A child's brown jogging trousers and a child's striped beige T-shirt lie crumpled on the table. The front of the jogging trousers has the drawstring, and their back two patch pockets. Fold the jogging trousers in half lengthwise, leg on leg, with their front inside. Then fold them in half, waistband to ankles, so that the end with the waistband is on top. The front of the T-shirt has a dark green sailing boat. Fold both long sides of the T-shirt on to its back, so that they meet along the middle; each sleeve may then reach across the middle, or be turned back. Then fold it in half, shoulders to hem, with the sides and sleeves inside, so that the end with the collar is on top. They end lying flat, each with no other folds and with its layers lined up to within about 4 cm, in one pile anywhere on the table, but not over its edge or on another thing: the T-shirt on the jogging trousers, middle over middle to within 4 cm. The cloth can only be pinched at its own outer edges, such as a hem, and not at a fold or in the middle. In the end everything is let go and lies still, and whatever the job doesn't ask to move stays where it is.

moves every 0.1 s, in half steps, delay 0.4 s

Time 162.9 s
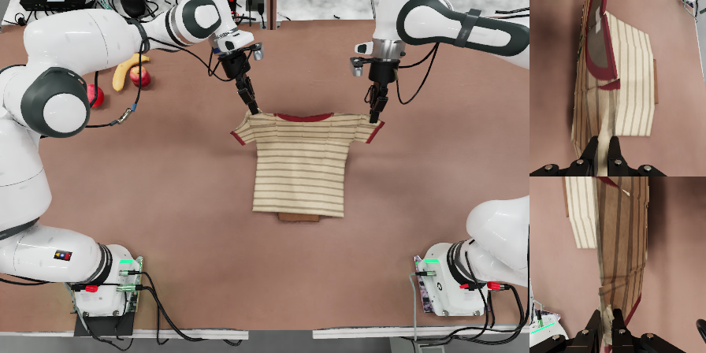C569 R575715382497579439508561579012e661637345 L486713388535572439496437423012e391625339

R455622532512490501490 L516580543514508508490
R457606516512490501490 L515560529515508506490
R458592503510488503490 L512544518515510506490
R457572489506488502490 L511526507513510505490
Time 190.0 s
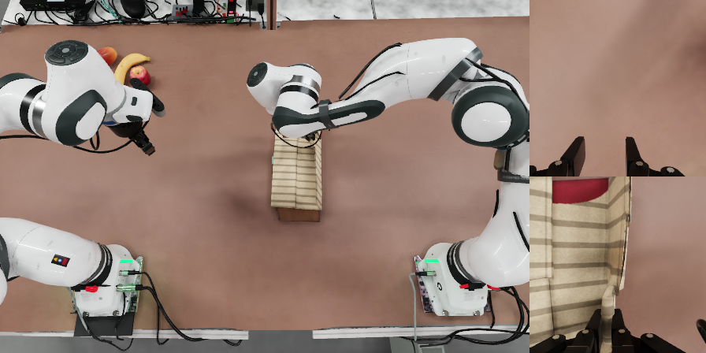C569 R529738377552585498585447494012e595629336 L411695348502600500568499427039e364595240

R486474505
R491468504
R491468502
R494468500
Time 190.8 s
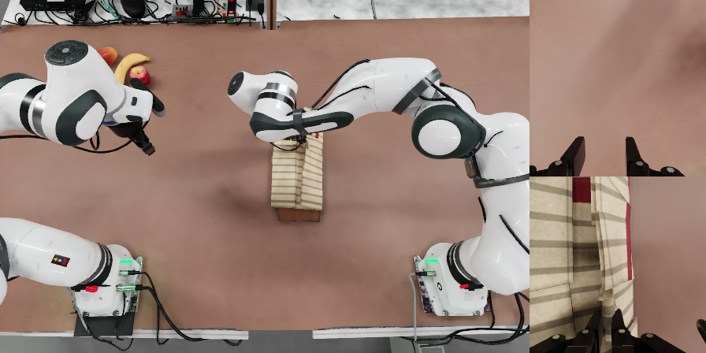C569 R524742378559581496580441492012e585641336 L411695348502600500568499427039e364595240

R503494495499500502511
R505498495
R505500495
R506502493
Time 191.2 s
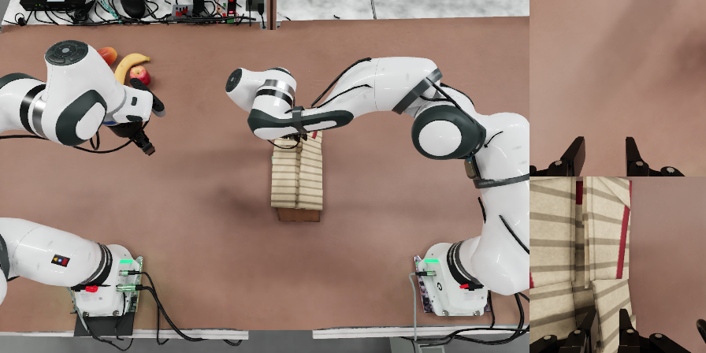C569 R523739378558581496581441494034e585641335 L411695348502600500568499427039e364595240

R506504493
R505504497
R504502499
hold
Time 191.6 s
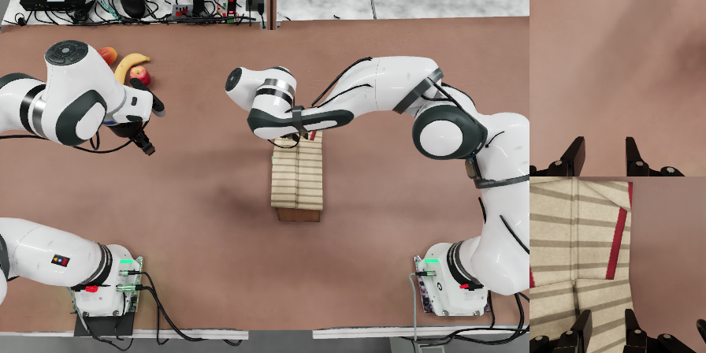C569 R523739378558581497581441494034e585640335 L411695348502600500568499427039e364595240

R491498502
R485492502
R471478501497494503500
R460464502492488506500
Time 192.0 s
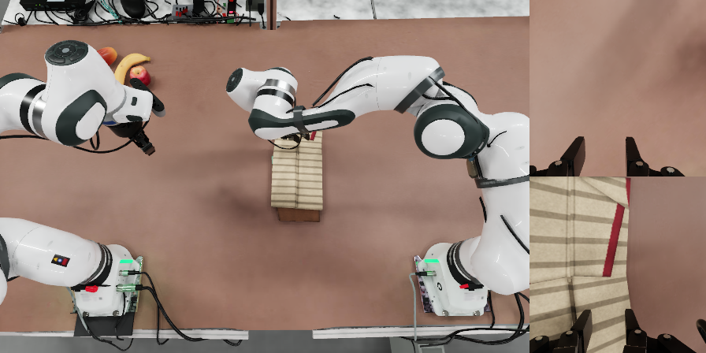C569 R524739378559581496581441495034e586639335 L411695348502600500568499427039e364595240

R450448508482466514506
R448438516474450522506
R458450535470432527506
R471466555469420531500e545462510
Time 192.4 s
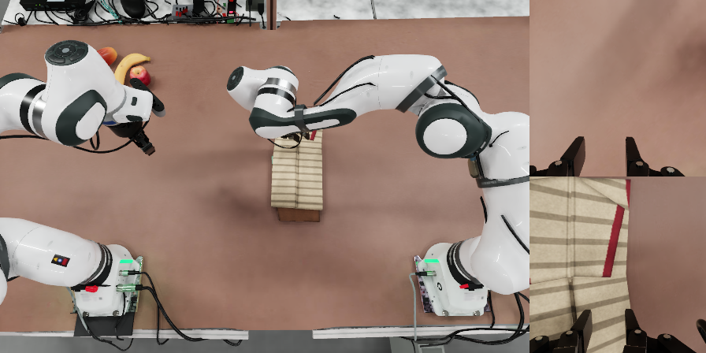C569 R523737378557582496582443497034e586638335 L411695348502600500568499427039e364595240

R488492578473412532500e559466519
R502512589475408531500
R505520590478406529500
R503522592482404530500
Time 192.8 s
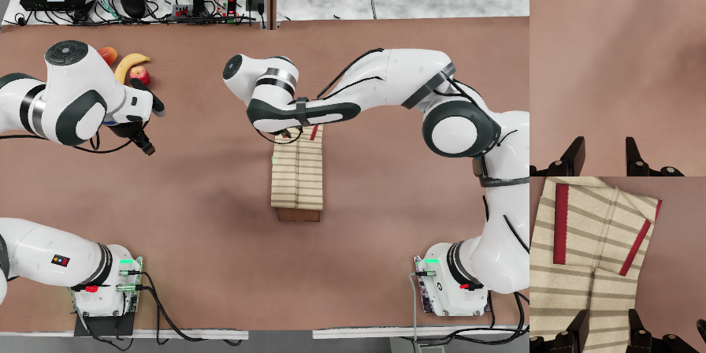C569 R515729381546589500585456530040e589634335 L411695348502600500568499427039e364595240

R500522597483398533500
R497522600483394535500
R492522595483402533500
R488524588484412531500
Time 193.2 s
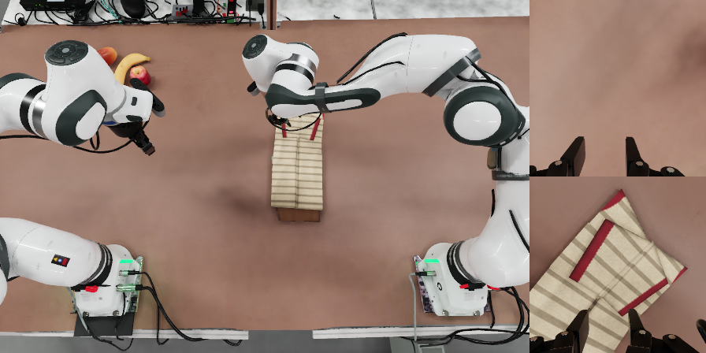C569 R516730394529596504567477571040e599631339 L411695348502600500568499427039e364595240

R482526570488434524500
R477524556491452518500
R473520539495472511500
R474516528498484508500
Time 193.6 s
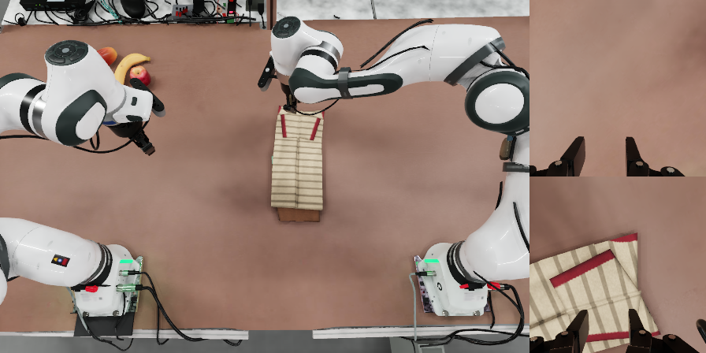C569 R518731407510599504526494596040e609632344 L411694348502600500568499427039e364595240

R477512523501492504500
R482510522e484526506
R486510523
R486510521
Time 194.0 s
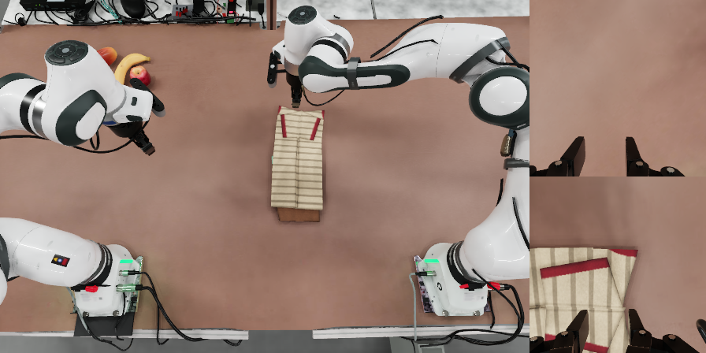C569 R518733411502600500507500600040e613635347 L411694348502600500568499427039e364595240

R488510522
R489510518
R491506512
R496502507
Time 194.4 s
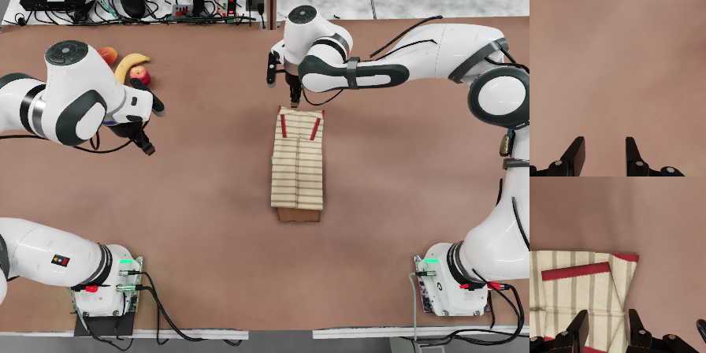C569 R517733411501600500505500600040e613637348 L411694348502600500568499427039e364595240

R501498502
R506494500
R507494498
R507494496
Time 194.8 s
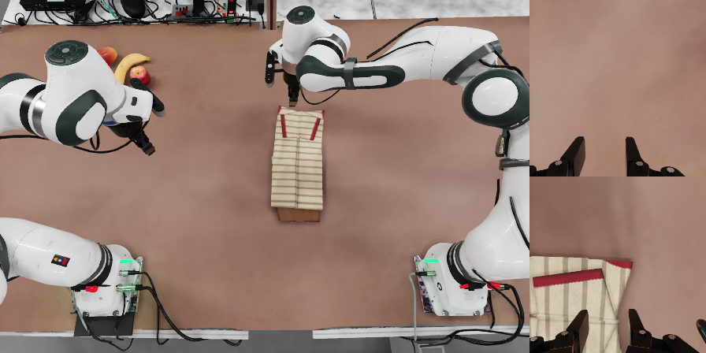C569 R515735414500600501505499600040e612639349 L411694348502600500568499427039e364595240

R507494496
R507494498
R505494497
R504494499
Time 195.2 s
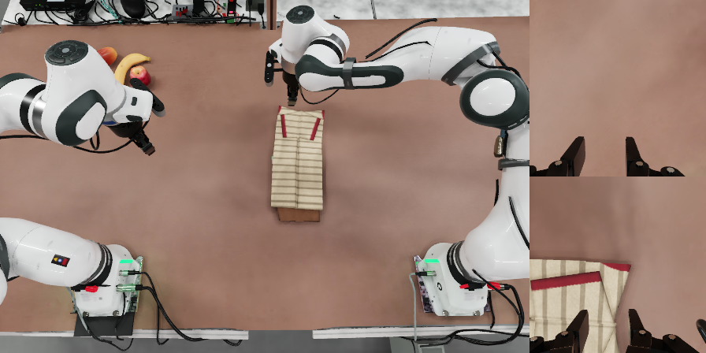C569 R515735414500600501505499600040e611640349 L411694348502600500568499427039e364595240

R504494499
R502496499
hold
R503502497
